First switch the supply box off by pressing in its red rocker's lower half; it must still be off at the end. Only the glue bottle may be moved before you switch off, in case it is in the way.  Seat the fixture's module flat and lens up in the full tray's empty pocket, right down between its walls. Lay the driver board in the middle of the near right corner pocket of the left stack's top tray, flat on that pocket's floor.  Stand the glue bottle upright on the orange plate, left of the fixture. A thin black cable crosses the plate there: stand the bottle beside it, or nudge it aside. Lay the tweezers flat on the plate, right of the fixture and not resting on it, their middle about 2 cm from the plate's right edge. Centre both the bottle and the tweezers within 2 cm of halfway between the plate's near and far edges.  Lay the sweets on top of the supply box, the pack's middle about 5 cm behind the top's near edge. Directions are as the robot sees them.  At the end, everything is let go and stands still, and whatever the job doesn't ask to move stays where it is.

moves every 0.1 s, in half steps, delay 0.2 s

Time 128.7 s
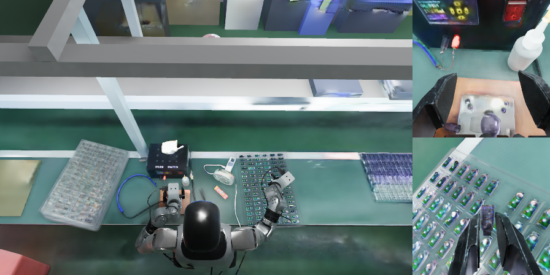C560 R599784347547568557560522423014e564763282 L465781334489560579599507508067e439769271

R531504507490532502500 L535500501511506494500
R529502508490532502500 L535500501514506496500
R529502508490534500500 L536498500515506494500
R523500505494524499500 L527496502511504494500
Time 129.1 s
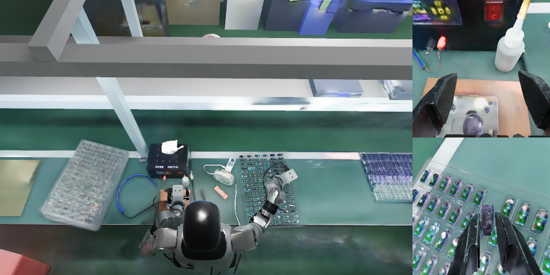C560 R604786349556572542543518412014e562761290 L470782334492555583600506506067e442771269

R521500503493522497500 L525496502509504495500
R517498505493522497500 L525498502509504495500
R518496509493524497500 L524502500509504495500e494496499
R515494506495518497500 L518500501507504495500e490494502
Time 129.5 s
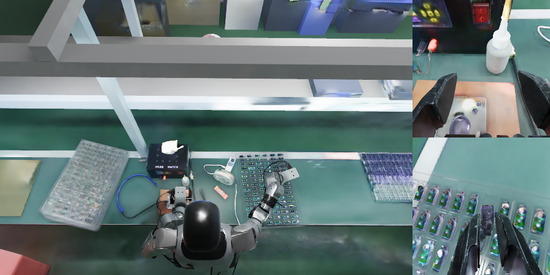C560 R608787349560575529529514405014e561758296 L473782334494551586600504504067e443772267

R514498502495516497500 L519500503507506495500
R513498504497518496500 L521498507509506495500
R515498508497522494500 L520500509512506496500
R513496506497518494500 L517502505510506497500
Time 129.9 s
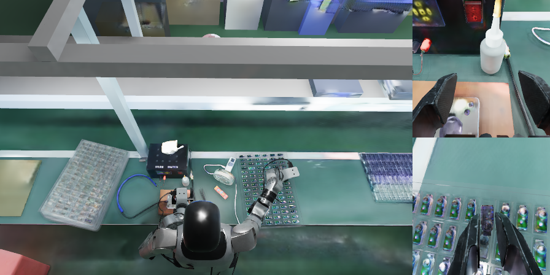C560 R609788350562576520517511402014e560755300 L475783334496548588600503503067e442771266

R512494502497510494500 L512500502506504497500
R509490503499502494500 L510498500
R507486507503500493500 L510496500
R507482509503498493500 L510496500
